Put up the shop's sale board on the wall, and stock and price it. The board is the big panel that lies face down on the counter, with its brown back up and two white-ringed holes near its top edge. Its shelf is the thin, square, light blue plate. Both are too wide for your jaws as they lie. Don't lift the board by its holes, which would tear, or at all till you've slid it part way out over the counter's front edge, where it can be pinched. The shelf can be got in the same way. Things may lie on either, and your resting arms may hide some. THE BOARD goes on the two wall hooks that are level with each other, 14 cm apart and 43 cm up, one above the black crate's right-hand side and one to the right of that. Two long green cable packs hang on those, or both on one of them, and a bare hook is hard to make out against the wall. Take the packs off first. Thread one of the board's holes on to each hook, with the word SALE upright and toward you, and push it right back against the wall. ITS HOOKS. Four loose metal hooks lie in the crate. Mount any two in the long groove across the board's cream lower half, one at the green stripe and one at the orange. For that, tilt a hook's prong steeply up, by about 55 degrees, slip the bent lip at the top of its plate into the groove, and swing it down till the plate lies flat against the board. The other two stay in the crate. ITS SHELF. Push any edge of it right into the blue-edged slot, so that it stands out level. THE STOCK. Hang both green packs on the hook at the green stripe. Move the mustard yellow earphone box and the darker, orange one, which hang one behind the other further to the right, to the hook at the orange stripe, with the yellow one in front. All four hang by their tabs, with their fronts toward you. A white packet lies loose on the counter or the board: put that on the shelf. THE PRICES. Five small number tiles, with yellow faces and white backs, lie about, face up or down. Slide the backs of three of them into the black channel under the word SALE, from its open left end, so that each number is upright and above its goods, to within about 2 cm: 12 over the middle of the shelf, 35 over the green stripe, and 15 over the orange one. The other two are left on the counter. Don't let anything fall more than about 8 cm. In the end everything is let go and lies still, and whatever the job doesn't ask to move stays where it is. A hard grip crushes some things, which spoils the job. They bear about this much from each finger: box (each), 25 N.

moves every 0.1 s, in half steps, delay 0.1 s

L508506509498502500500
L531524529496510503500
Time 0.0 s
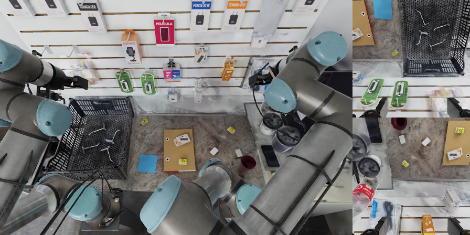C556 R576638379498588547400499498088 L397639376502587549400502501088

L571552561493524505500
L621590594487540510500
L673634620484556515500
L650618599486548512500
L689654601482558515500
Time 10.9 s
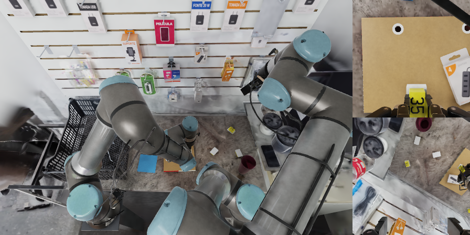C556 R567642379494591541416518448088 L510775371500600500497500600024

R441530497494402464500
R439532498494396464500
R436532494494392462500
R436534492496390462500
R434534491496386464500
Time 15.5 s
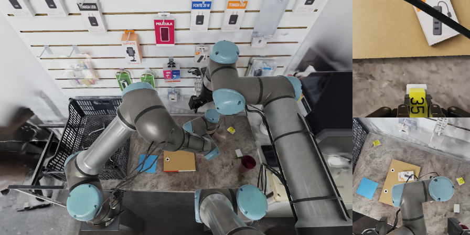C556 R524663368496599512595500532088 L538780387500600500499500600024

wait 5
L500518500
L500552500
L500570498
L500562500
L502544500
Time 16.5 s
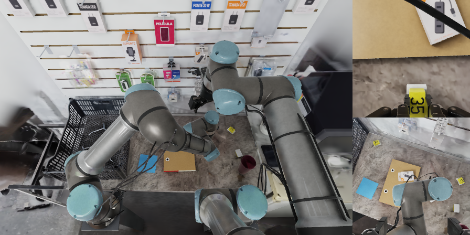C556 R524663368496599512595500532088 L538785386499600500500500600024

L502526500
L502512500
L502506502
hold
hold
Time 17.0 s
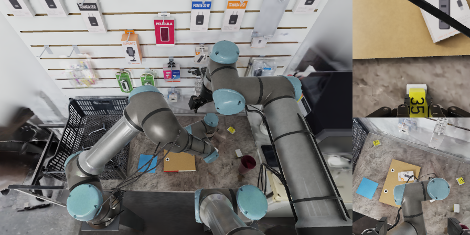C556 R524663368496599512595500532088 L538790386499600500500500600024

hold
hold
hold
L498498500500500500519
L498498500500500500519
L498498498500500500519
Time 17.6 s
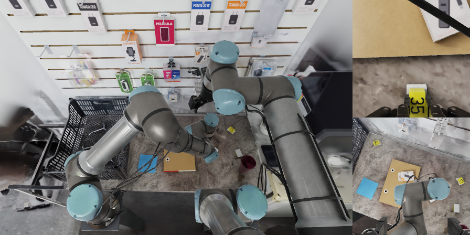C556 R524663368496599512595500532088 L539790387499600500500500600024

L498498500500500500519
L498498500500500500513
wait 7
L500488500
L500476500
L500466500
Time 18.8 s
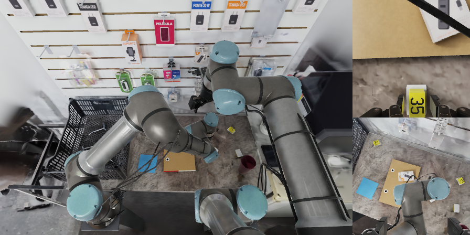C556 R524663368496599512595500532088 L538789387499600500500500600043

L500458498
L500466498
L500464498
L500462498
L500470500
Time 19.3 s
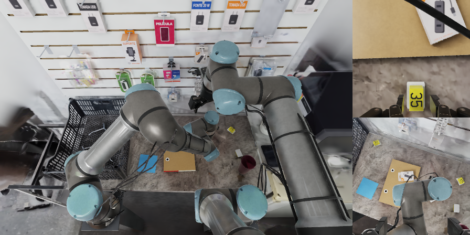C556 R524663368496599512595500532088 L538784387499600500500500600043

L500478500
L502486500
L500494500
L500496500
hold
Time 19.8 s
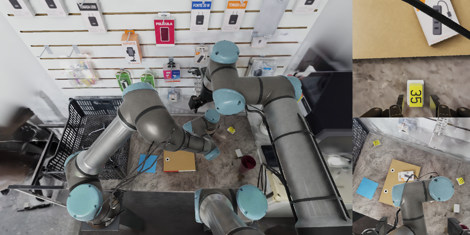C556 R524663368496599512595500532088 L538780387499600500500500600043

hold
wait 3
L454500514500486500500
L351492540500456500500
L250486555500426498500
L271486547500432498500
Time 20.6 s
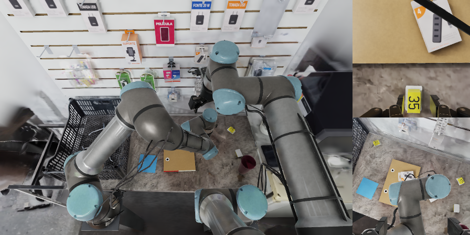C556 R524663368496599512595500532088 L532780388499600500493500600043

L275486537500434498500
L347490519500456500500
L402492510500472500500
L446496505500484500500
L474498502500492500500
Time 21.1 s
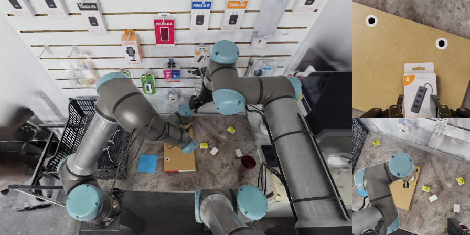C556 R524663368496599512595500532088 L502778394500600500464500593043

L488498502
L496498501
hold
hold
hold
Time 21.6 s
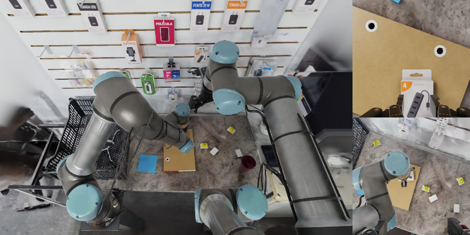C556 R524663368496599512595500532088 L501778394500600500462500592043

hold
L502512500500500500534
L502522502500500500534
L500532502500500500534
L500540502500500500534
L500544502500500500520
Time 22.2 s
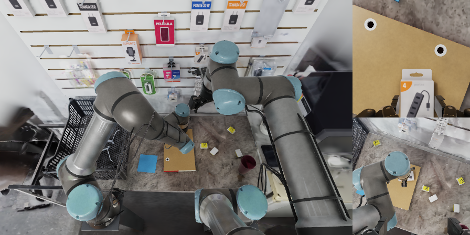C556 R524663368496599512595500532088 L501779394500600500462500592063

L500546502500500500506
L498546502
L498546502
L498536500
L500526500500500500460
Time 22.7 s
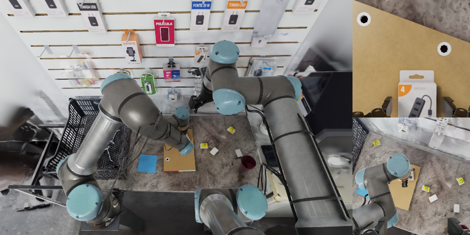C556 R524663368496599512595500532088 L501786394500600500462500592076

L500516500500500500460
L500510500500500500460
L500506500
L500504500500500502460
L498504498498500502460
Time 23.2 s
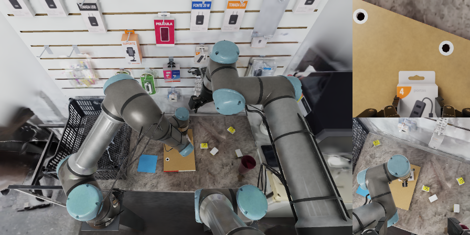C556 R524663368496599512595500532088 L501788394500600500462500592053

L498504498498500502460
L498504498498500502460
L498504498
L498504498
L498504498
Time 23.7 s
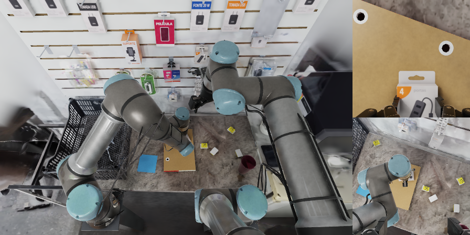C556 R524663368496599512595500532088 L501788395500600500462500592053

L498504498
L498492498
L498480498
L498476498
L498464498
L500458498
L500460498
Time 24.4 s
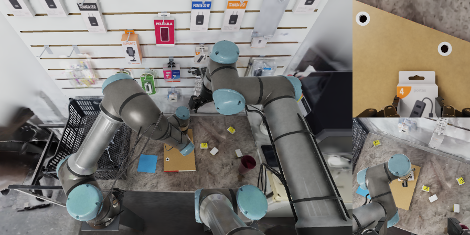C556 R524663368496599512595500532088 L501785394499600499462500592053

L500458498
L500456500
L500460500
L500470500
L500480500
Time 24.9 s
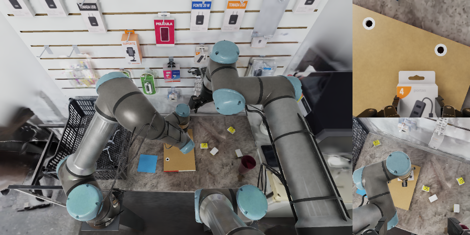C556 R524663368496599512595500532088 L501779394499600499462500592053

L500488498
L498492498
L498496498
hold
hold
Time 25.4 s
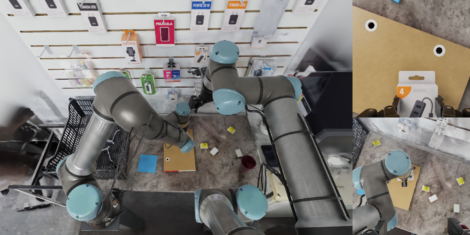C556 R524663368496599512595500532088 L501778394499600499462500592053

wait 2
L513504506
L546508521500504500490
L591514538500508500490
L639520555500512502490
L677524565500516502490
L699526567500518502490
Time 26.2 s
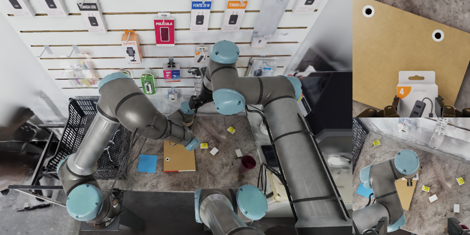C556 R524663368496599512595500532088 L512779399499600500465500594053

L703526562500518502490
L683524551498516502490
L644520535498512502490
L595514523498508502490
L557510511
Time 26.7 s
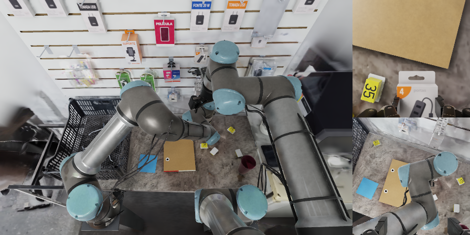C556 R524663368496599512595500532088 L539782408498600500472500596053

L529508505
L514506502
L508504499
L504504499
hold
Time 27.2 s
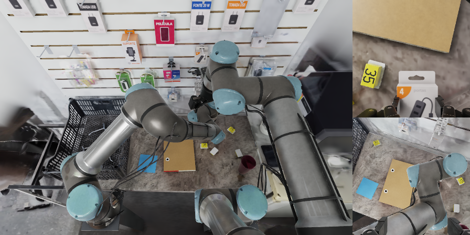C556 R524663368496599512595500532088 L543783408498600499474500596053

hold
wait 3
L498518500
L498552500
L498570500
L498562500
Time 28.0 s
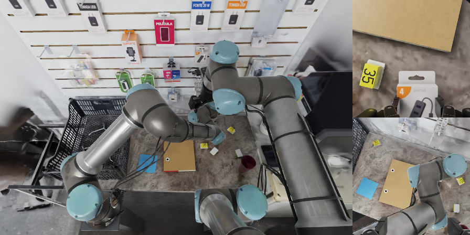C556 R524663368496599512595500532088 L543785408498600499474500596053

L500544502
L500526502
L500512502
L500506502
hold
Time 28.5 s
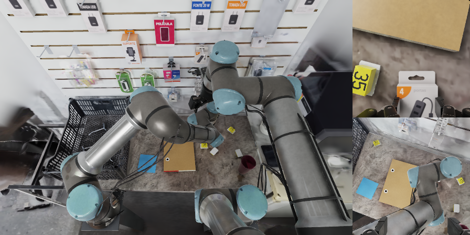C556 R524663368496599512595500532088 L542792408498600499474500596053

hold
hold
hold
L500500500502500500524
L500500500500500500524
L500500500502500500524
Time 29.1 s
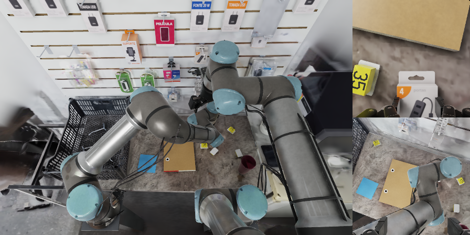C556 R524663368496599512595500532088 L543792408498600499474500596053

L498500498500500500524
L498500498500500500519
hold
hold
hold
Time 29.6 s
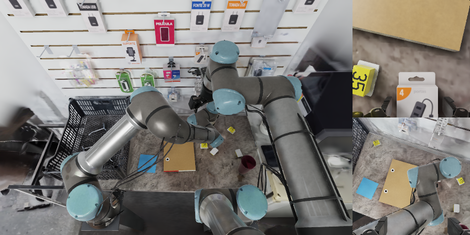C556 R524663368496599512595500532088 L542792408498600500474500596077

hold
L502496502
L502496502
L502496502
hold
L502486502
L502476502
L500466500
L500458500
L498466498
L498466498
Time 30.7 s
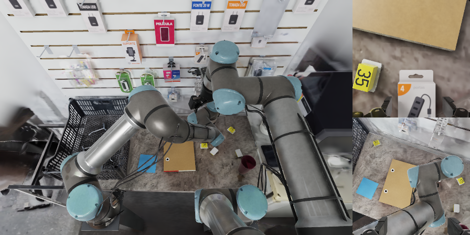C556 R524663368496599512595500532088 L543788408498600500474500596077

L498464498
L498472498
L498480498
L498490498
L498496498
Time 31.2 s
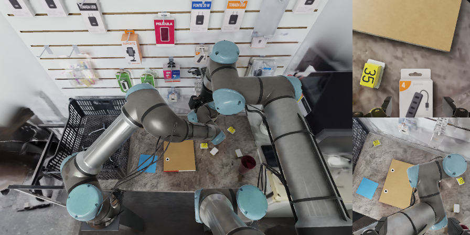C556 R524663368496599512595500532088 L543783408498600500474500596077

hold
hold
L498504500
hold
hold
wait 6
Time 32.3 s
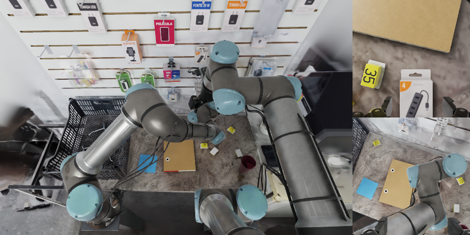C556 R524663368496599512595500532088 L542783408498600500474500596077

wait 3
L496498501502496500500
L484494503504484499500
L467490507510466496500
L445484509513448494500
L429478512516434489500
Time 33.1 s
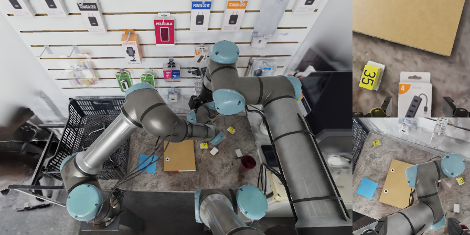C556 R524663368496599512595500532088 L540783408498600501468498595077

L415474512518424487500
L411472510520422487500
L416472510518428487500
L434476507514442488500
L456482503509460492500
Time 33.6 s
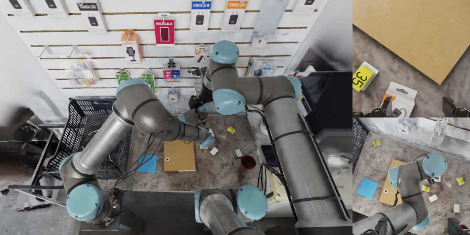C556 R524663368496599512595500532088 L528780410502599511433493574077

L474488502505476495500
L486492500504488497500
L494494499502494498500
L498496500
L500496500
